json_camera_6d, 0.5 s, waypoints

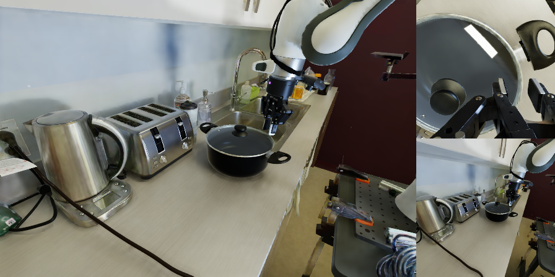R 193 -32 640, -10 87 48, 28 49 -83, 31. Camera 450, 3 -89 -46
{"arm": {"position": [0.193, -0.032, 0.640], "rotation": [0.955, -0.050, 0.294, 0.280, 0.485, -0.828], "gripper": 0.031}}

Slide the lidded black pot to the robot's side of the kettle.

{"arm": {"position": [0.241, 0.029, 0.611], "rotation": [0.747, -0.283, 0.601, 0.663, 0.372, -0.649], "gripper": 0.022}}
